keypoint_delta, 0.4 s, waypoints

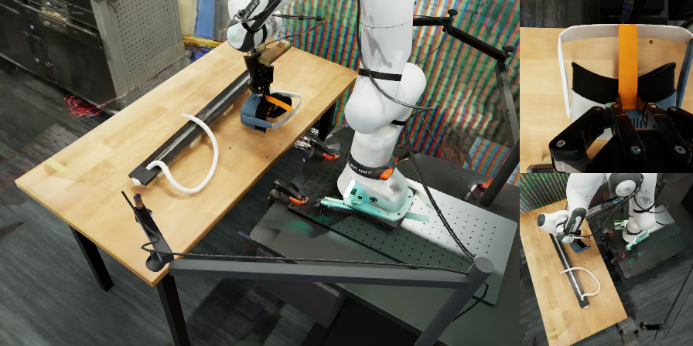R 39 918 1216, 26 95 -17, -56 0 -83, 26. Camera 1030, 2 73 68, 100 -2 0

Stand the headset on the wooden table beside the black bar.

R500500500489500483512500517
